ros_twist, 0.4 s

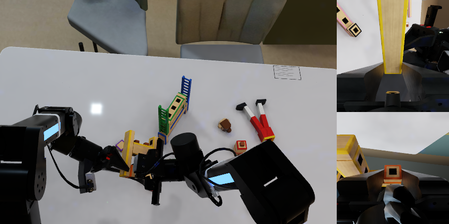R 305 65 192, 15 88 -46, -99 11 -13, 31. L 310 94 206, -24 -78 -58, -18 -55 82, 31. Camera 6 -11 1023, 50 -2 -86, -4 -100 1

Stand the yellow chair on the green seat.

right_twist: {linear: {x: -0.006, y: 0.001, z: 0.000}, angular: {x: 0.06, y: 0.01, z: -0.24}}
right_gripper: {position: 0.000}
left_twist: {linear: {x: -0.002, y: 0.000, z: 0.001}, angular: {x: 0.00, y: 0.00, z: -0.01}}
left_gripper: {position: 0.000}
